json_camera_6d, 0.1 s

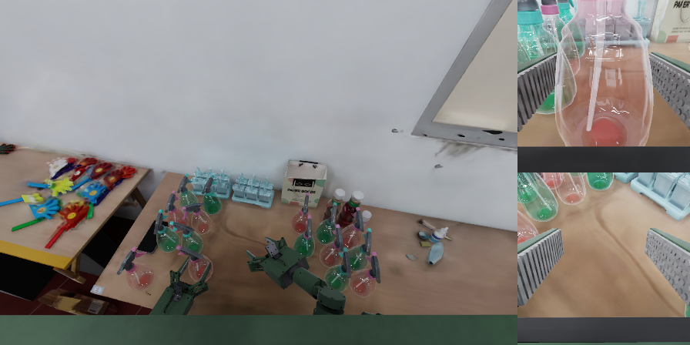R -4 256 771, -45 -1 89, 81 -43 40, 74. L -216 327 818, 30 -55 78, 95 22 -21, 73. Base. Camera 926, 0 -69 -73
{"right": {"position": [-0.004, 0.256, 0.771], "rotation": [-0.375, -0.904, -0.205, 0.810, -0.427, 0.403], "gripper": 0.074}, "left": {"position": [-0.216, 0.327, 0.818], "rotation": [0.055, -0.807, -0.589, 0.952, 0.219, -0.212], "gripper": 0.073}, "base": [0.000, 0.000, 0.000]}

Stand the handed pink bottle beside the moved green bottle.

{"right": {"position": [-0.004, 0.256, 0.771], "rotation": [-0.376, -0.904, -0.204, 0.810, -0.427, 0.403], "gripper": 0.076}, "left": {"position": [-0.264, 0.330, 0.831], "rotation": [0.029, -0.811, -0.584, 0.985, 0.123, -0.122], "gripper": 0.066}, "base": [0.000, 0.000, -0.001]}
